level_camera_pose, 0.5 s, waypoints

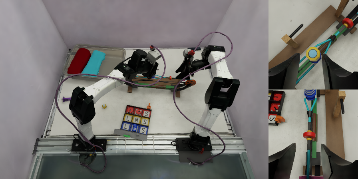R 243 733 535, -92 39 8, 12 9 99, 43. L 92 717 550, 67 51 54, 63 1 -78, 38. Camera 944, -2 86 51, 100 2 0
R561683384408539508512509599043 L523679387567551554563501422038

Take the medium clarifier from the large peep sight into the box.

R561683384408539508512509599044 L525680387568549554562500422038
